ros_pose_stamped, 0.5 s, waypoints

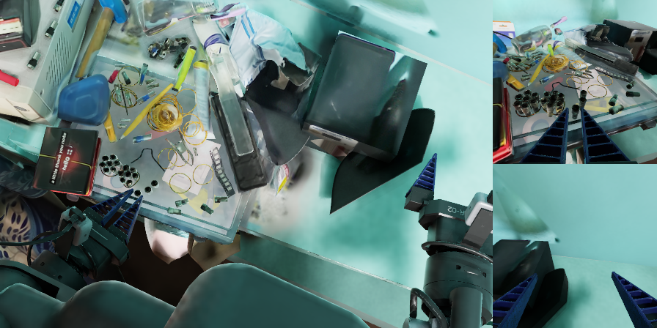R 436 -218 193, 95 15 -26, 15 -99 -1, 103. L 202 244 79, 94 -21 -26, -20 -98 9, 19. Camera 129 7 1084, 19 9 -98, 41 -91 0
right_pose: {position: {x: 0.4357, y: -0.2183, z: 0.1933}, orientation: {x: -0.793, y: -0.055, z: -0.605, w: 0.052}}
right_gripper: {position: 0.1034}
left_pose: {position: {x: 0.2023, y: 0.2442, z: 0.0791}, orientation: {x: 0.791, y: -0.050, z: 0.602, w: 0.097}}
left_gripper: {position: 0.0189}

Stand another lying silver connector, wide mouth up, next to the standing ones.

left_pose: {position: {x: 0.1925, y: 0.2464, z: 0.0971}, orientation: {x: 0.792, y: -0.051, z: 0.601, w: 0.094}}
left_gripper: {position: 0.0170}
